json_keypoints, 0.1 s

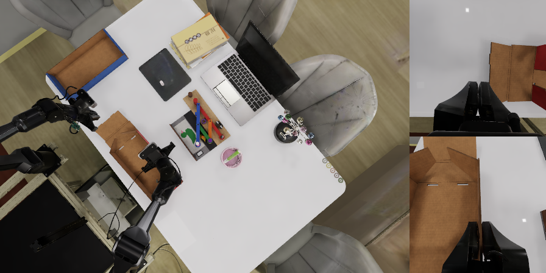R 387 23 41, -5 67 -74, 100 4 -3, 3. L 295 279 81, 25 -9 -96, 2 -99 10, 0. Camera 533 -142 1063, 6 7 -100, 77 -64 0
{"right": {"points": [393.1, -57.5, 129.4, 376.1, 22.6, 41.0, 398.6, 23.5, 40.3]}, "left": {"points": [264.8, 290.5, 196.7, 294.7, 269.4, 81.9, 294.3, 289.3, 79.9]}}

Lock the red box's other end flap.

{"right": {"points": [393.1, -57.5, 129.4, 377.4, 22.7, 40.9, 397.3, 23.4, 40.3]}, "left": {"points": [266.7, 298.0, 180.5, 294.6, 273.1, 66.0, 294.2, 292.9, 63.4]}}
